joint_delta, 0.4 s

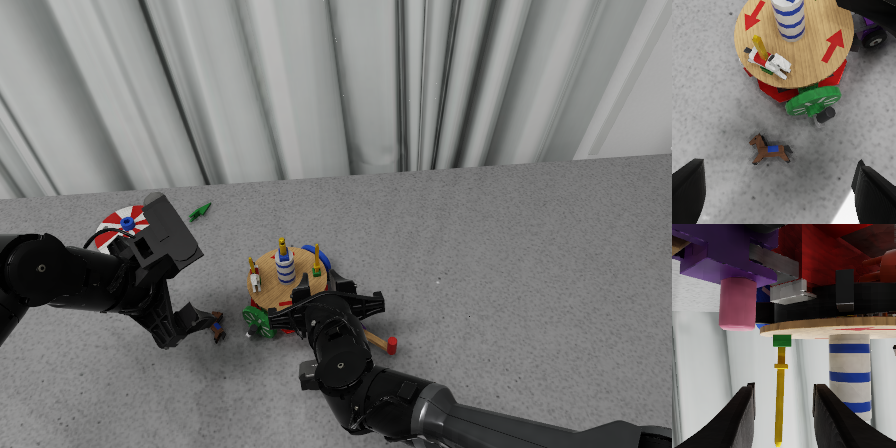R joints 51 96 -64 -85 42 -77, 383 -47 102, 91 6 -40, -7 100 -1, 30. L joints -20 86 -85 -17 62 44, 343 119 156, 38 -39 -84, -85 -51 -15, 75. Camera 2 -30 654, 66 -7 -75, -10 -99 0

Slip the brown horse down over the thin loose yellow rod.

R500491497500503495499 L598646502370526825499
